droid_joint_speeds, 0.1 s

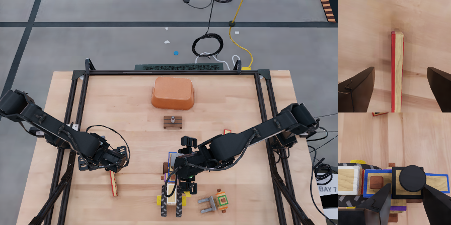R joints 22 107 96 -50 12 22, -143 -20 197, 2 52 -85, 100 -5 -1, 31. L joints -26 84 49 -55 0 -129, -100 253 76, 0 -1 -100, 24 -97 1, 53. Camera -298 -4 1021, 41 1 -91, 0 -100 -1

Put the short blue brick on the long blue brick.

[-0.04, 0.00, -0.11, 0.12, -0.01, -0.05, 1.00, 0.00, 0.00, 0.00, 0.00, 0.00, 0.00, 0.33]
